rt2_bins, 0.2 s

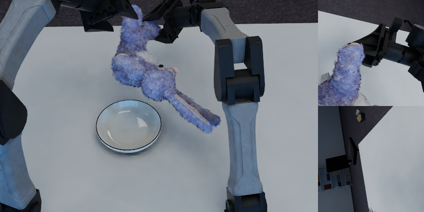R 523 -18 195, 40 83 -39, -15 -36 -92, 48. L 380 29 322, 60 -54 -59, -16 -81 57, 74. Camera -416 -58 913, 67 0 -74, 0 -100 0

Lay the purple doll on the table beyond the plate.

0 128 128 128 128 128 128 236 92 105 123 121 139 159 0
